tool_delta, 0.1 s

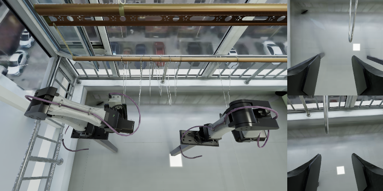R 501 843 304, 9 37 93, 100 -6 -7, 58. L -141 779 290, 0 65 76, 100 -1 0, 60. Camera 857, 0 89 46, 100 0 0

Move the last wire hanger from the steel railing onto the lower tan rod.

R483490496503494501503 L512454497517482492501
